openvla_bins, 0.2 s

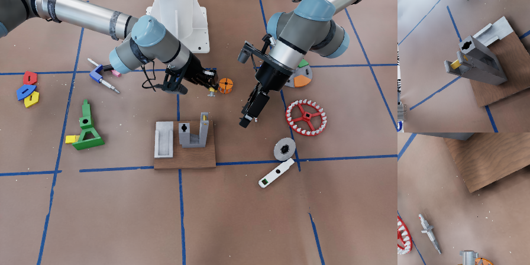R 45 -156 857, 59 32 74, -74 -16 65, 26. L 120 -34 692, -45 77 46, 22 -40 89, 88. Camera 804, 4 -43 -90

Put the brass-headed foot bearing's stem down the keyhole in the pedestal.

112 140 105 140 158 152 1 128 128 128 128 128 128 253
